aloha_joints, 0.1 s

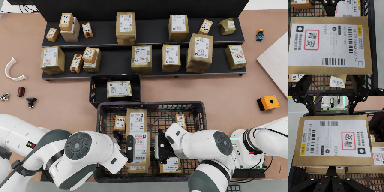R joints 22 -58 78 -148 90 137 -51, -50 -1 236, -1 57 -82, 100 -1 -2, 0. L joints -26 -81 -64 -153 -70 97 41, -51 127 248, 1 -22 -98, -100 0 -1, 80. Camera -90 32 1040, 34 0 -94, -1 -100 -1
[-0.450, -1.416, -1.121, -2.666, -1.226, 1.688, 0.720, 0.89, 0.379, -1.011, 1.364, -2.591, 1.579, 2.398, -0.884, 0.00]

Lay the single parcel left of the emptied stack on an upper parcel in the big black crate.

[-0.532, -1.437, -1.245, -2.681, -1.375, 1.801, 0.642, 0.88, 0.345, -1.068, 1.496, -2.494, 1.661, 2.494, -0.818, 0.00]
